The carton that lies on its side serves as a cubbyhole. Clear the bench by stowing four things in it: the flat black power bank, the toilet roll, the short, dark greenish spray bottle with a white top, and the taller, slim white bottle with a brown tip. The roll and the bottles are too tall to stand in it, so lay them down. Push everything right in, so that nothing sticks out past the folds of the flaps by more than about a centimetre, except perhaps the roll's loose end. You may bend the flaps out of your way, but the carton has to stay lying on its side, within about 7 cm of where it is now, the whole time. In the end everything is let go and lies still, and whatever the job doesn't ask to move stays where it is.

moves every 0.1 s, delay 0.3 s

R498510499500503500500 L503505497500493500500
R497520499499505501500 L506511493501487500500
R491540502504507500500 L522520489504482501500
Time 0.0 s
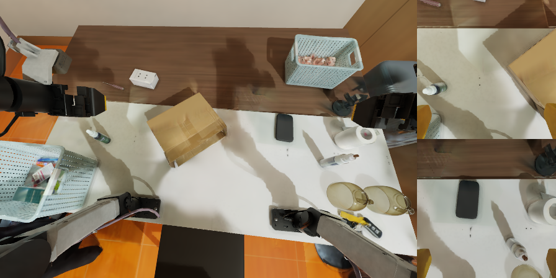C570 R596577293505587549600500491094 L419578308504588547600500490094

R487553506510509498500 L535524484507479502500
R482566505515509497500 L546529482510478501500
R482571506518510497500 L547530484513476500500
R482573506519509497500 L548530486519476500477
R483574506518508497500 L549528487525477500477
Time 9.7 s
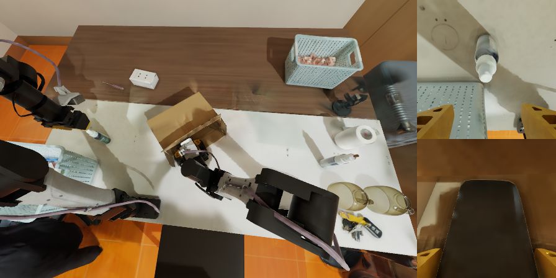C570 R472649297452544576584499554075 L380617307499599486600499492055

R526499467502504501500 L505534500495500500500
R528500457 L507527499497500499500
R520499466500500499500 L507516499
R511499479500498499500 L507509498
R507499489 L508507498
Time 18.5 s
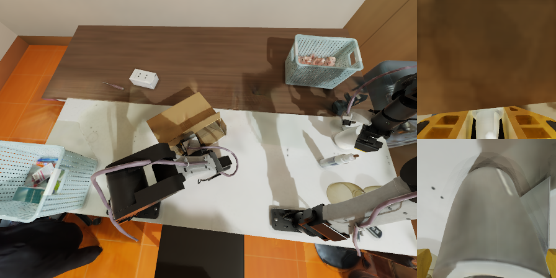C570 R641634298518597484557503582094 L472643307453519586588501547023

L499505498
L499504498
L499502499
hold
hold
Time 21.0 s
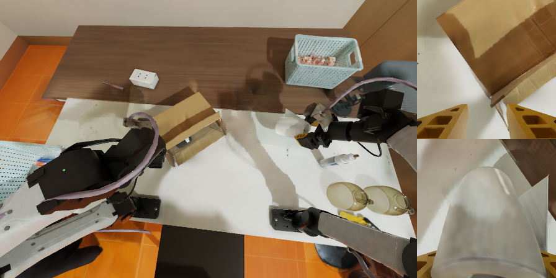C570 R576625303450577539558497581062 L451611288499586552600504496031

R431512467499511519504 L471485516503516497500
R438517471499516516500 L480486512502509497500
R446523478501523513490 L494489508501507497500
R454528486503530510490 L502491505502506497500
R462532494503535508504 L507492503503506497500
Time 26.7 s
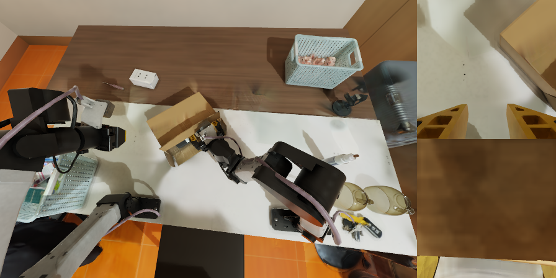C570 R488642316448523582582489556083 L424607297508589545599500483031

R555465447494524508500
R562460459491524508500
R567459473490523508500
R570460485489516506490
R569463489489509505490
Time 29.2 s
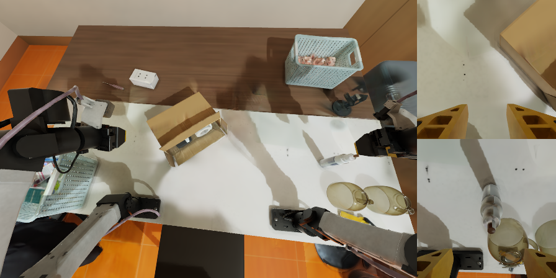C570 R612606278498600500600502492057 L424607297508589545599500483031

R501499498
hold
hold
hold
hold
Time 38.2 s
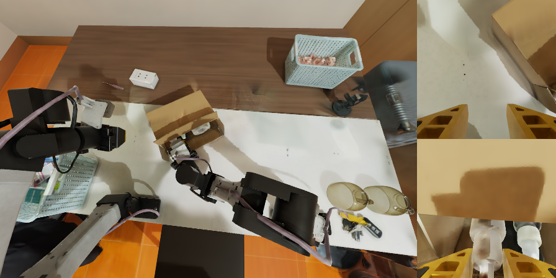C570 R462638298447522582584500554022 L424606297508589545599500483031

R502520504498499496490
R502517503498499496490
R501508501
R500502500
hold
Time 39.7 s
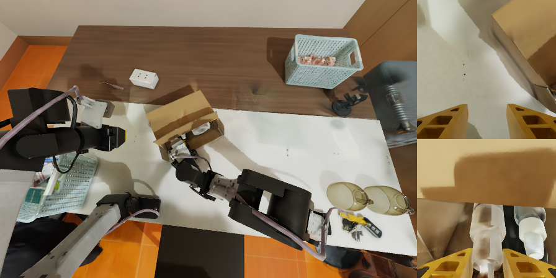C570 R461643300449525582584497554022 L424606297508589545599500483031

R495503509500507501490
R499502506500505501490
R501502503500504502490
R503502502500504502490
R503502502500504502490
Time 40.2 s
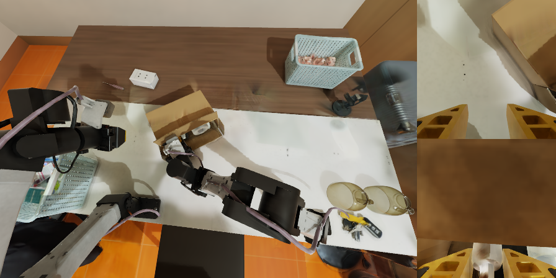C570 R458643304454525585588497548022 L424606297508589545599500483031

R503502502500503502490
R503502502500503502490
R503502501500503501490
R503501501500503501490
R504501501
R504501501
R502501500
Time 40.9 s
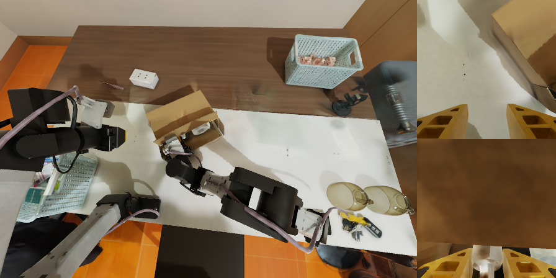C570 R458643304455525586588498547022 L424606297508589545599500483031

hold
hold
hold
hold
R499500499500499499514
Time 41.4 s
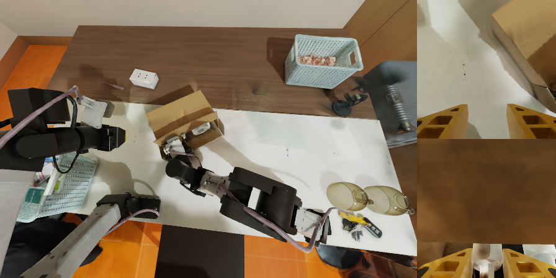C570 R459644305458524587590498544022 L424606297508589545599500483031

R499500499500499499508
R505499491500500500500
R512498484500502500500
R523496466499503500500
R529488451500503502500
R542477441500502503526
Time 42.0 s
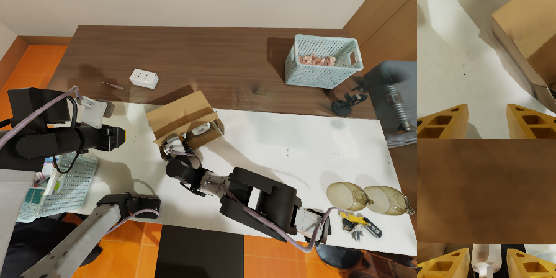C570 R460645304459525588590497543030 L424606297508589545599500483031

R552468442499501504526
R558462456499502504540
R556462467499502504531
R543474478499501502524
R531483484499500501511
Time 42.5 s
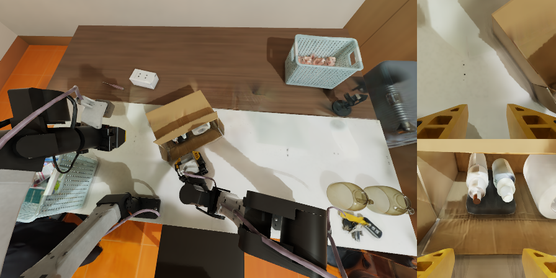C570 R478641283459527587590496544070 L424606297508589545599500483031

R516490490
R509494493
R505494495
R505495495
R504495495
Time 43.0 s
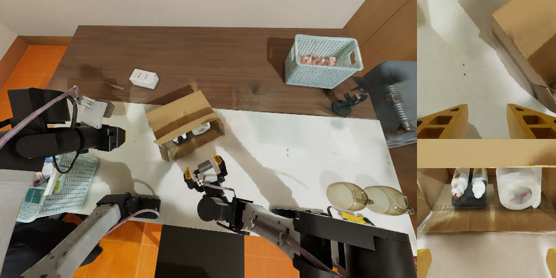C570 R488635278459528587590497543094 L424606297508589545599500483031

R504495495
R503495496
R502497498
R501499499
hold
hold
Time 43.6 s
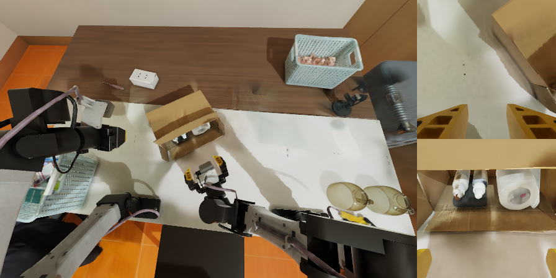C570 R489633277459528587590498543094 L424606297508589545599500483031

hold
hold
hold
hold
hold
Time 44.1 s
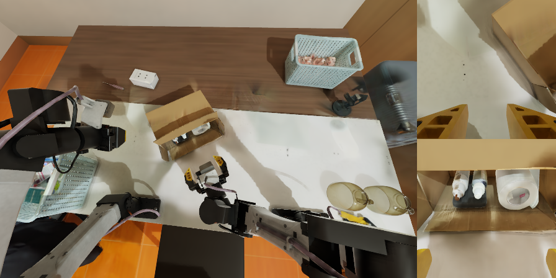C570 R490633277459528587590498543094 L424606297508589545599500483031

hold
hold
hold
hold
hold
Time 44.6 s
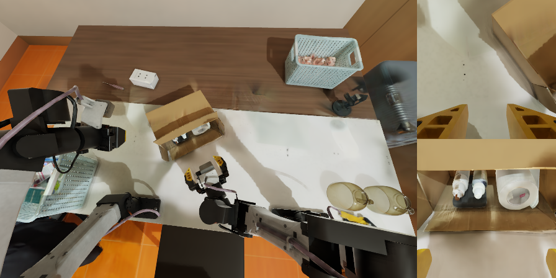C570 R490633277459528587590498543094 L424606297508589545599500483031

hold
hold
hold
hold
hold
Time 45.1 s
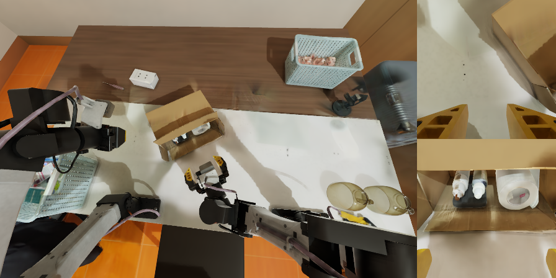C570 R490633277459528587590498543094 L424606297508589545599500483031

done
